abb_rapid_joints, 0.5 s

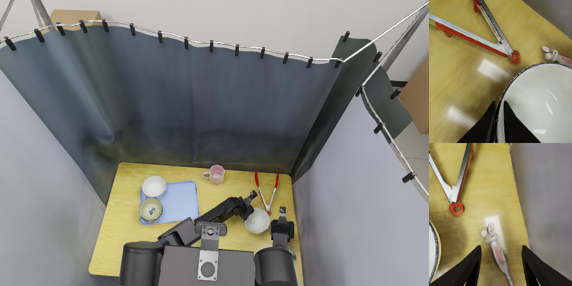R joints 19 13 -10 -122 2 -2 68, 290 -342 104, 57 -30 -76, -14 -95 28, 45. L joints 23 5 -53 80 30 1 -59, 359 -192 68, 20 -62 -76, -79 -56 25, 9. Camera -137 -8 1357, 57 2 -82, 7 -100 2
T_ROB_R: MoveAbsJ [18.7,12.6,-9.5,-121.8,1.7,-2.4,67.8], vmax, fine, tool0;
T_ROB_R: g_MoveTo 44.9;
T_ROB_L: MoveAbsJ [22.7,5.1,-53.2,79.8,29.5,1.0,-58.9], vmax, fine, tool0;
T_ROB_L: g_MoveTo 8.9;

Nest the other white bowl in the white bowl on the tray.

T_ROB_R: g_MoveTo 44.5;
T_ROB_L: MoveAbsJ [22.8,4.4,-53.3,81.3,29.3,1.2,-59.0], vmax, fine, tool0;
T_ROB_L: g_MoveTo 0.0;
